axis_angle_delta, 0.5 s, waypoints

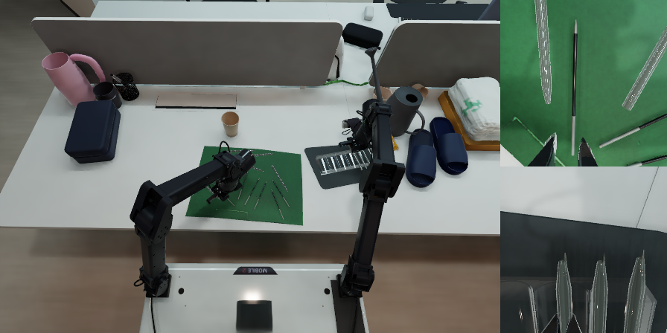R 489 -399 44, 5 2 -100, 22 -98 -1, 8. L 302 99 62, 13 16 -98, 69 -73 -2, 17. Camera -102 11 958, 49 0 -87, 0 -100 0

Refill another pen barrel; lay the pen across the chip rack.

right position: -0.2 -0.1 0.5; gripper: 2.3
left position: 1.1 0.8 -2.8; rotation: -0.08 -0.12 -0.99 0.9; gripper: 1.8
